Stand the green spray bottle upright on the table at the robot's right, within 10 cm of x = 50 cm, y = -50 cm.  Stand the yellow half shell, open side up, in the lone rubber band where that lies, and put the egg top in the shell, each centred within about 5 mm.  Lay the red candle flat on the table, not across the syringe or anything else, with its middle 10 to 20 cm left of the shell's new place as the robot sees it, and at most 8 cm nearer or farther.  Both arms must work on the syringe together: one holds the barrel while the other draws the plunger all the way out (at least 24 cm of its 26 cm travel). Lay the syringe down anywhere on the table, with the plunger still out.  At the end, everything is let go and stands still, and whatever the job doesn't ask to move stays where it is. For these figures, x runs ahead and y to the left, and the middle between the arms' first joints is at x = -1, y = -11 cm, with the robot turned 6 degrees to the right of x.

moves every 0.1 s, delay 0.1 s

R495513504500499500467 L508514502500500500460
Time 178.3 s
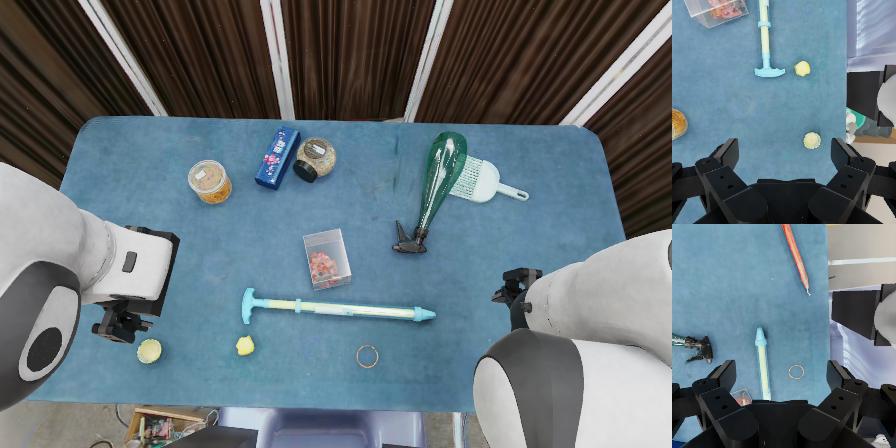C569 R561642264498600499489499401085e551558146 L436641276499600500491500400085e427558158

R490527508500499500467 L517528504500499500460
R482547514500498500470 L529549506500498500461
R476565517499497500485 L540566507499498499476
R470576520498497500500 L547577507498497499490
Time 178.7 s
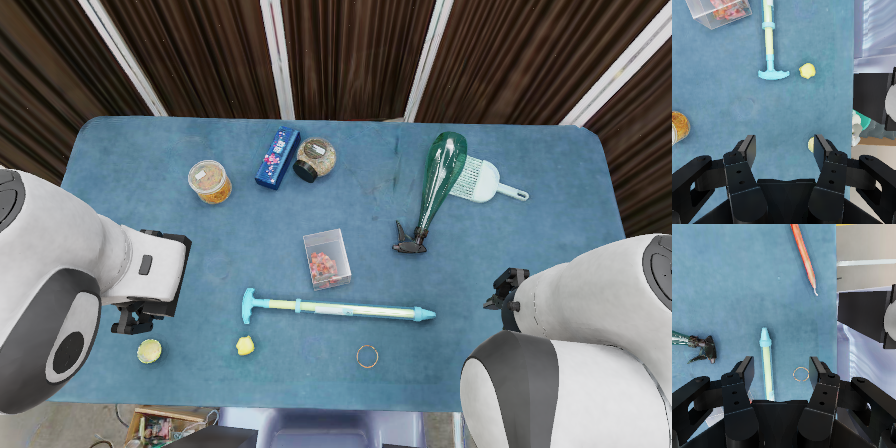C569 R559649267500600502491502400052e551556151 L441649278499600503491503400044e427557162

R467581521497498501500 L548581507497497499500
R467581522496498501500 L548581508497497499500
R467580522496499501500 L548580509497497499500
R468579522497499501500 L548579509497496499500
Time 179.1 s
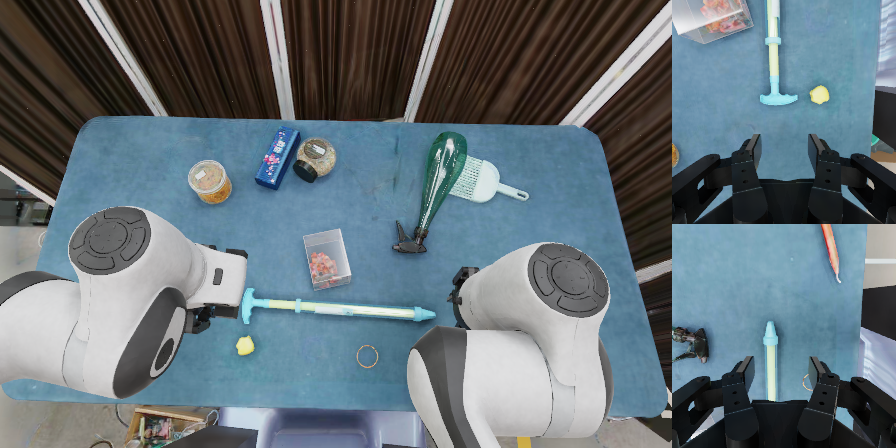C569 R551671273502600502495502400052e551552168 L454670280499600503493503400044e430552177

R468578522497499501500 L548579509497496499500
R471571519497499501500 L543572507496496498500
R475563518497499501500 L539565507496497498500
R483543515 L527544507497498499500
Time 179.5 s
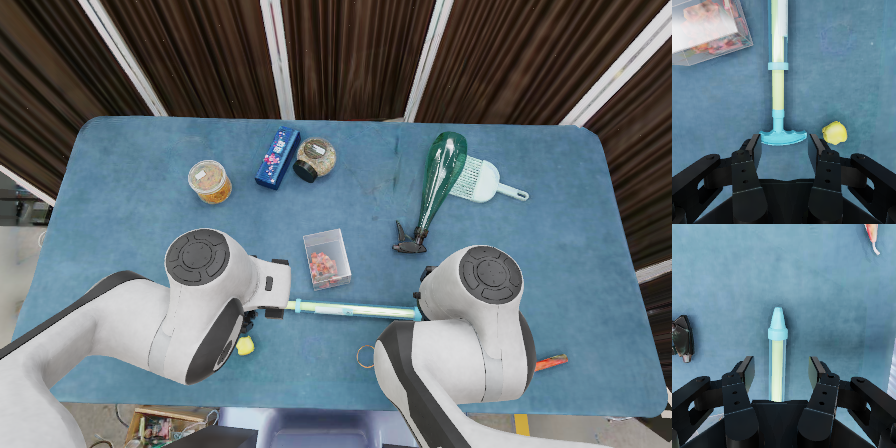C569 R543691278501600502497502400052e551550189 L465691281500600502495502400044e435550198

R490525511 L517526507
R495512507 L509512506
R497504505 L504504505
R498502503 L502501503
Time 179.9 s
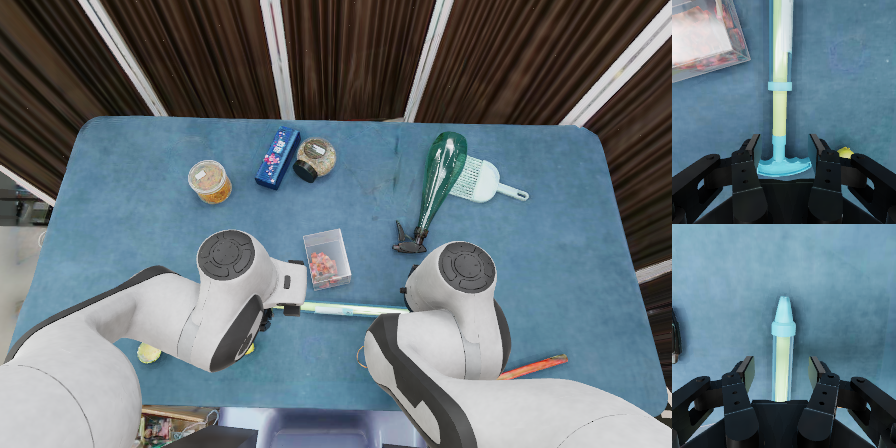C569 R541696280500600500498500400052e551552200 L469697283500600500496500400044e437552209

R498502501 L501502501
R498503500 L501503499
R498503500 L501503499
R499503500 L501503499
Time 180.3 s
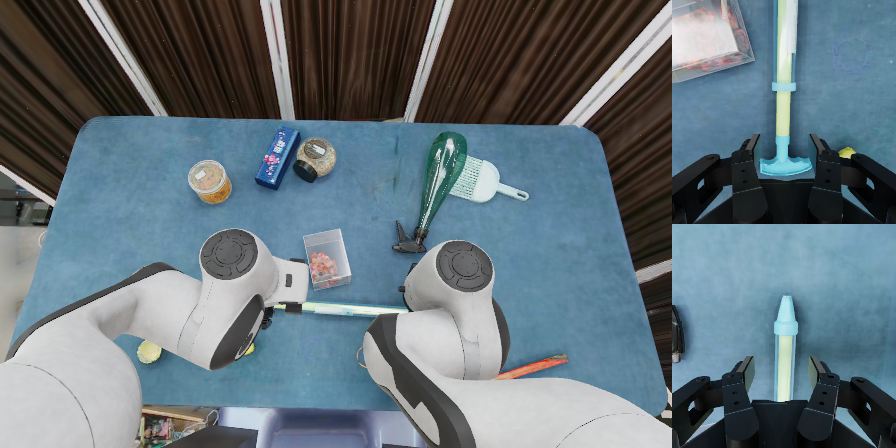C569 R541696281501600500497501400052e551552200 L469696284500600501497501400044e437552209

R500503500 L501503499
R501502501 L500503500
R501502501
hold
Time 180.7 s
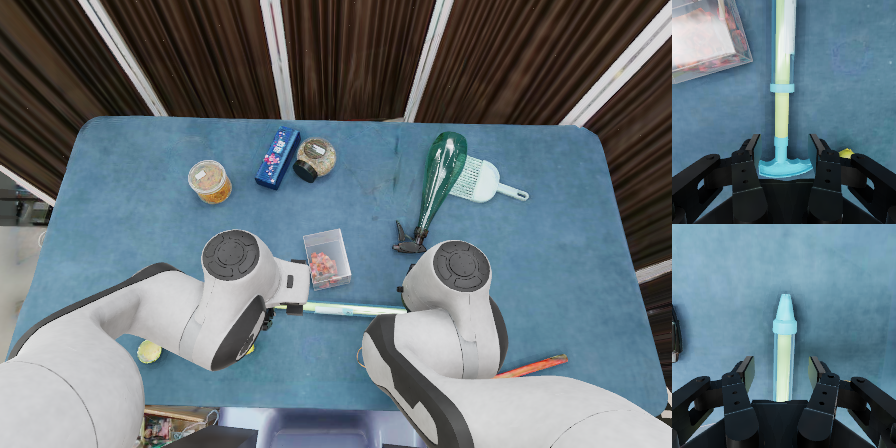C569 R541697281501600500497500400052e551552200 L470697283500600500496500400044e437552209

hold
hold
hold
hold
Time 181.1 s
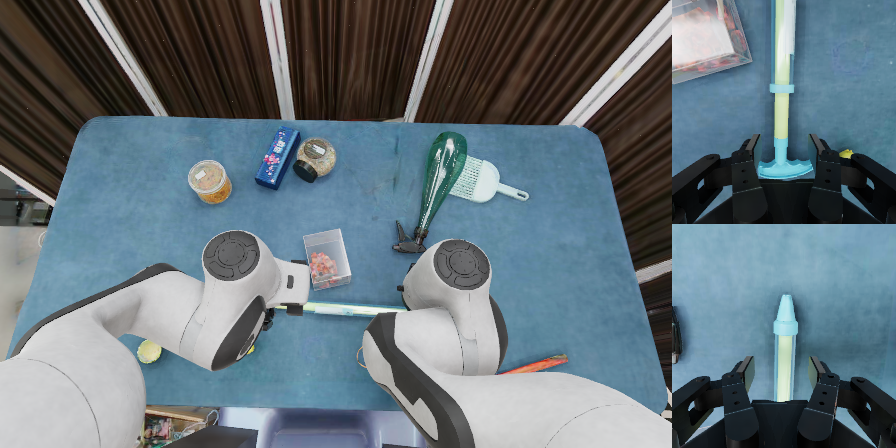C569 R541697281501600500497500400052e551552201 L470697283500600500496500400044e438552210

hold
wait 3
R501510499 L499511500
R502522498500501500500 L498522501
R502531498 L497531502500501500500
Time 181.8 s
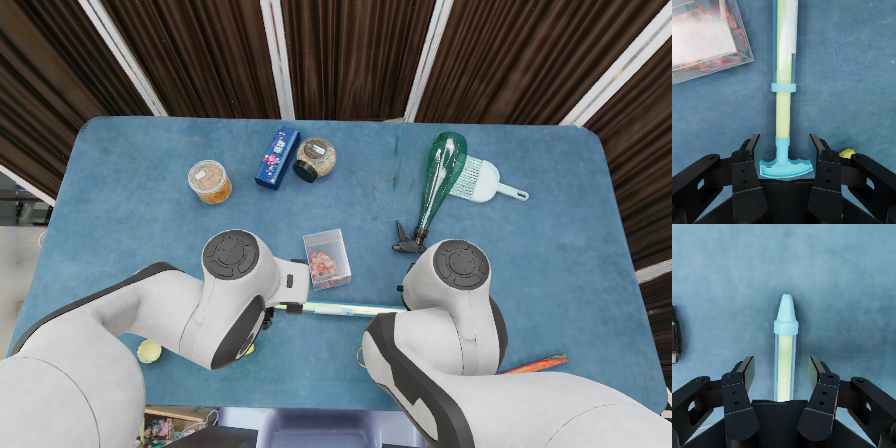C569 R541698281501600500497500400052e551552202 L469698284499600501496501400044e438552211

R502538496499503500500 L497538502
R501535495 L497535501
R501529496 L498528501
R500522498 L500521502
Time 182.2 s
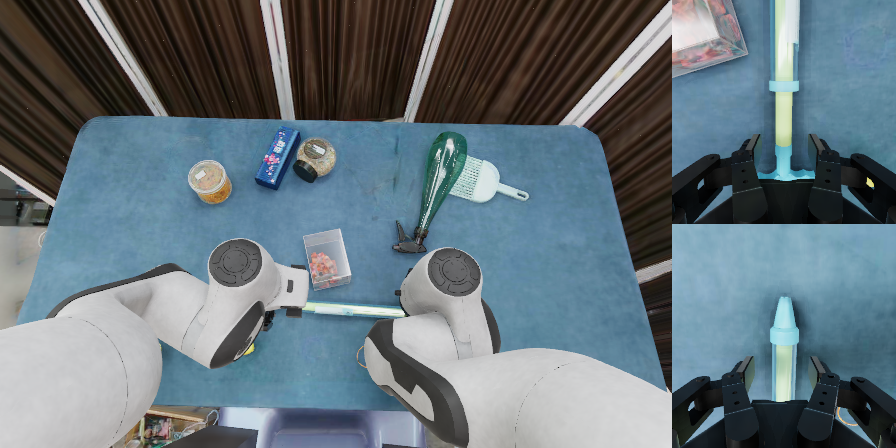C569 R541708280501600499496499400052e552555211 L468708284499600501495501400044e439555221

R500517501 L501516503
R499510502 L502509503
R499506503 L502505502
R498502503 L502502502
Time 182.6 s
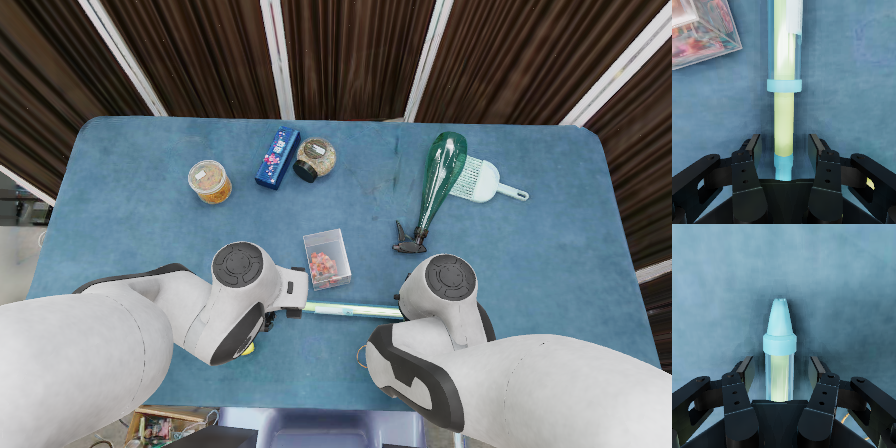C569 R542712279501600499495499400052e552557216 L468712284499600500495500400044e439557226

R499501503 L502500502
R499500502 L501499501
R499501502
R499501501501500501460 L501499501500501500460
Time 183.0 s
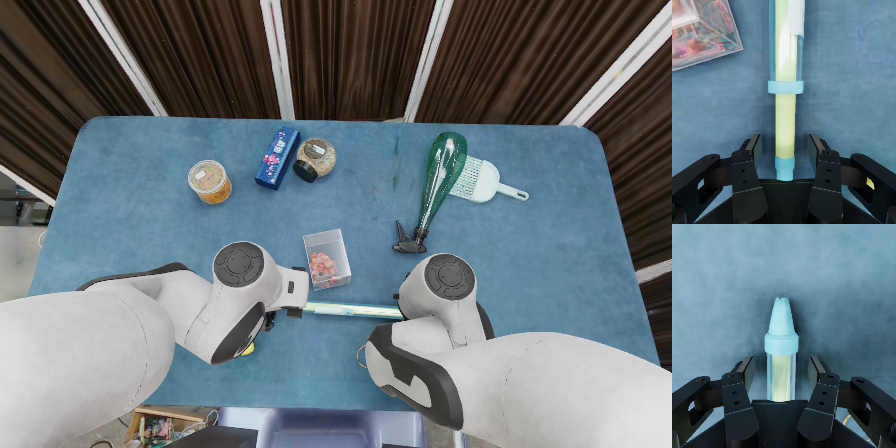C569 R542712280501600499495499400052e552557216 L468713284499600500495500400044e439557227

R499501501501500501460 L501500500500501500460
R500501500500500501460 L500500500500501500460
R500501499500500500466 L500500500500500500472
R500501499500500500475 L500500500500500500484
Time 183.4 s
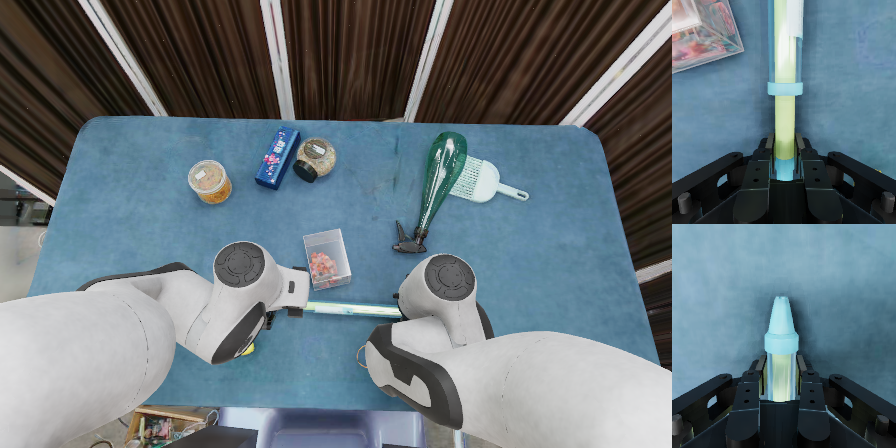C569 R541712280501600500495500400025e552557216 L469712284500600501495501400017e440557227

R500501499500500500475 L500500500500500500484
R500492499500500500475 L500492500500500500484
R500483499 L500483500
R497477499 L496476500
R493470499 L493470500
R493472498 L476471500
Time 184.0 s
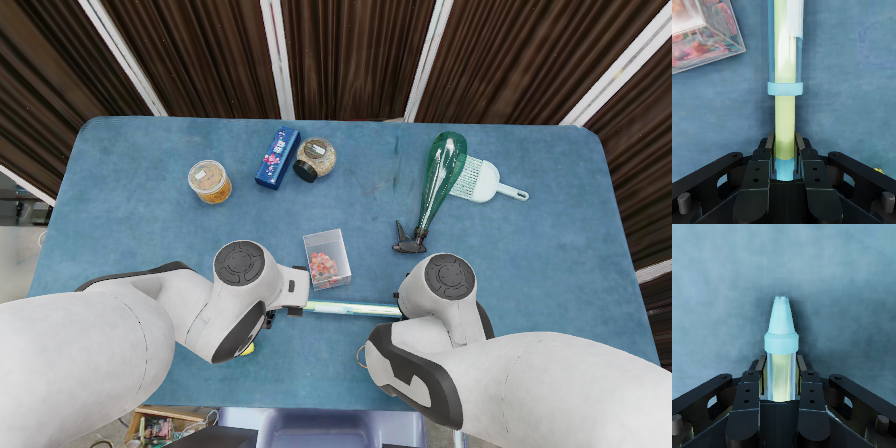C569 R541711281501600500495500400025e552557215 L468711285499600500495500400017e439557225

R495476497 L461475499
R497482495 L445481498
R501487493 L433487496
R503489492 L426490495
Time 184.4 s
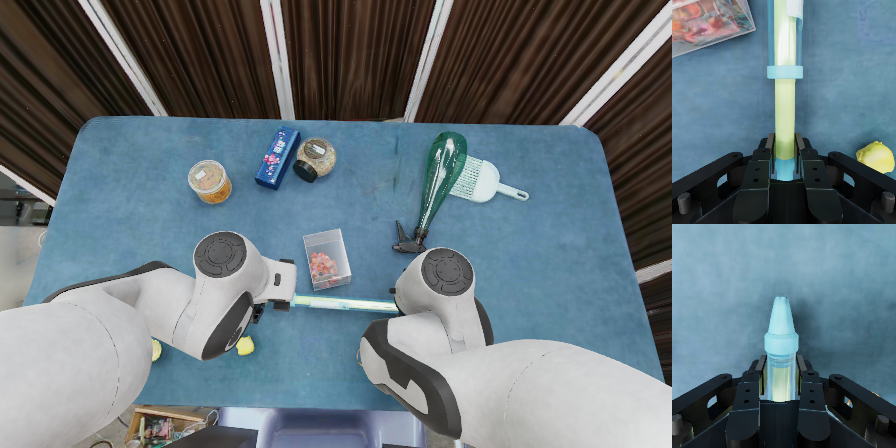C569 R539707282500600501494501400025e551556212 L461707287499600501494501400017e437555221

R504489492 L425490495
R504489493 L427490495
R504490495 L429489496
R504493496 L431489496
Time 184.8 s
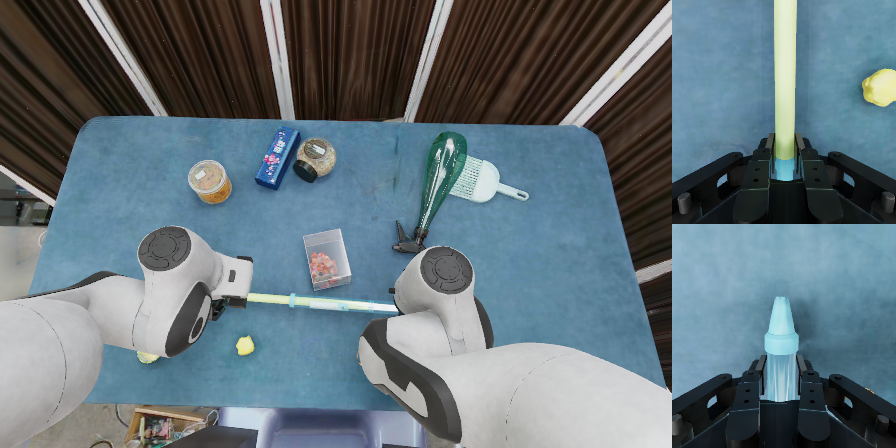C569 R539705281501600499494500400025e551555210 L438708288498600500493500400017e431554220

R503497496 L432489496
R502500497 L432490495
R502502498 L433490496
R501503500 L441490497
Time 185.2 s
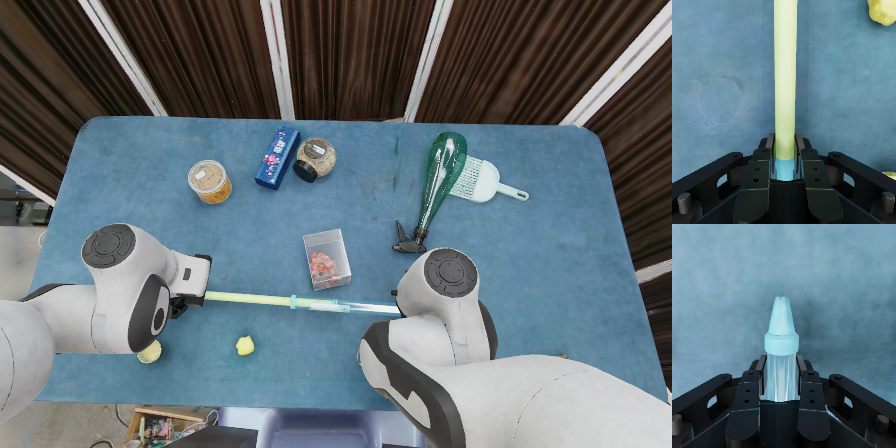C569 R539704280501600500494500400025e551554207 L419707288498600500494499400017e427554220

R501503502 L450490500
R501503502 L460490502
R501503502 L468491504
R501503502 L479492504
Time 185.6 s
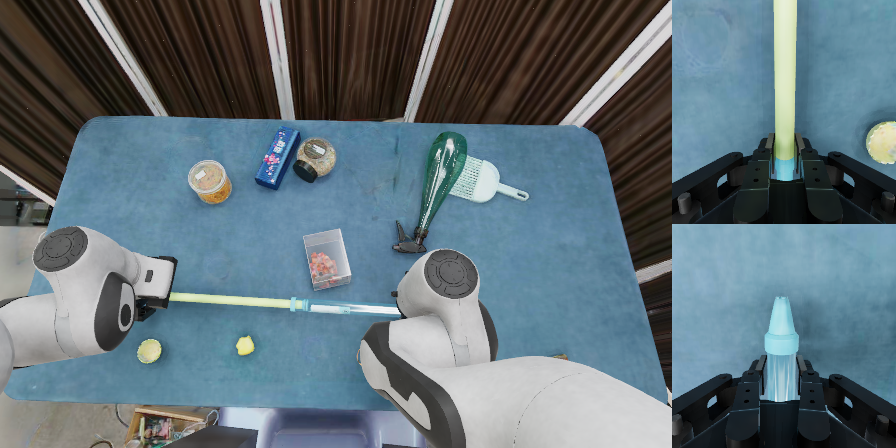C569 R539704280501600500495500400025e551554207 L407707287498600500495500400017e424554220

R501503502 L487493503
R500503502 L493494502
R499503501 L496495502
R498503501 L496495502
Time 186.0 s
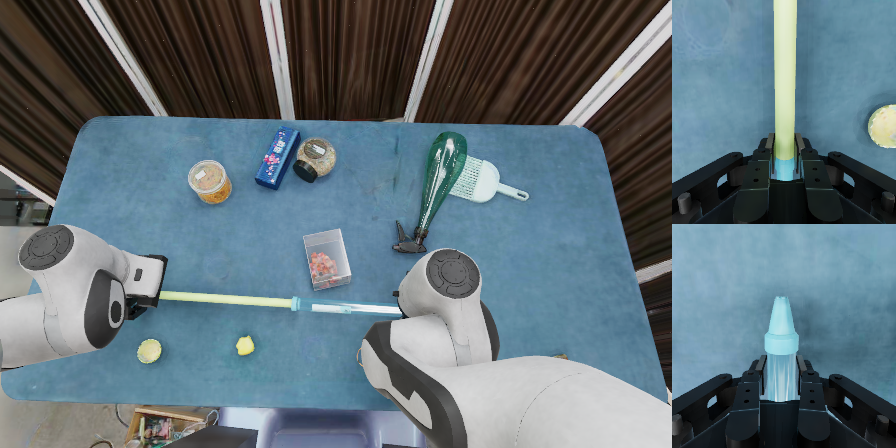C569 R540704280501600500495500400025e551554207 L404706288498600500495500400017e423554219

R498503501 L496495502
R498503501 L496495501
R498503501 L498496501
R499503501 L498496501
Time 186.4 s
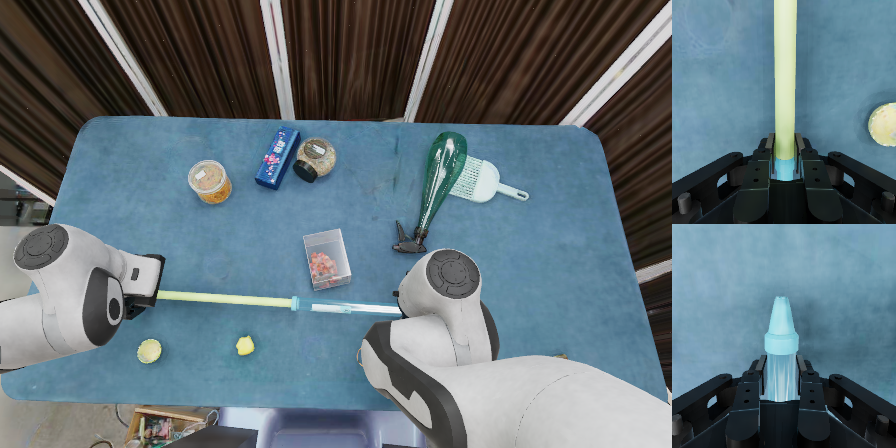C569 R540704280501600500495500400025e551554208 L403706288499600500495500400017e423554219

R499502501 L498496501
L498496501
L498497500
L499497500
